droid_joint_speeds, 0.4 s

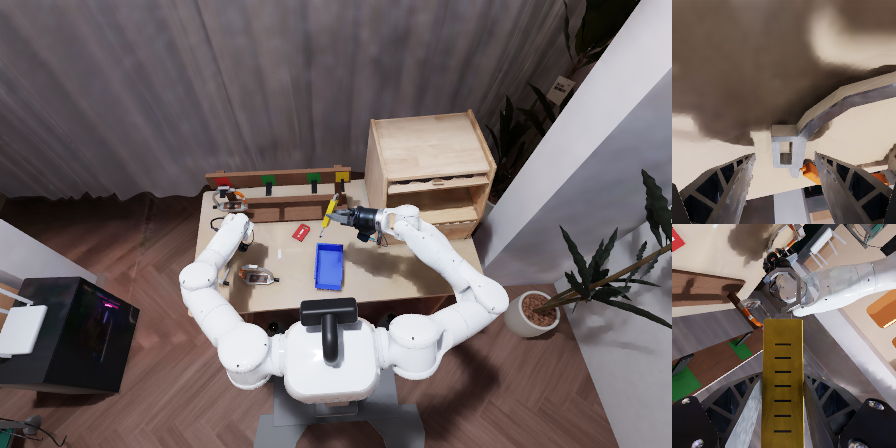R joints -43 -30 41 -107 -74 -35 -13, 461 -26 352, 34 91 -22, -66 40 63, 30. L joints 19 -50 11 -53 27 11 -73, 497 456 30, 2 52 -85, -97 21 11, 44. Camera -148 -15 1333, 50 -2 -87, -6 -100 -1

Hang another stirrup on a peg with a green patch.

[0.00, 0.00, 0.00, 0.00, 0.00, 0.00, 0.00, 1.00, -0.03, -0.05, 0.14, 0.09, -0.11, -0.01, 0.08, 1.00]
